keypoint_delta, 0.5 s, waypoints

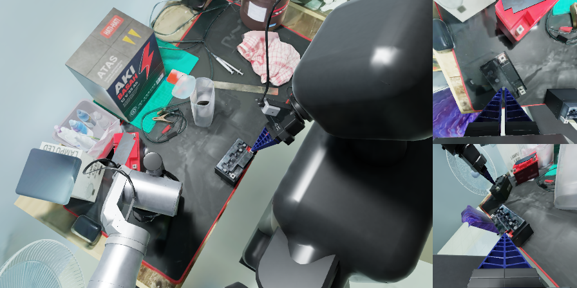R 112 915 258, -73 45 -51, -26 50 82, 0. L -147 909 111, -11 99 9, 61 0 80, 8. Camera 1010, 1 96 28, 100 -1 0

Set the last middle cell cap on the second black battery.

R502503501501502500502502500 L500492500507500507495500491
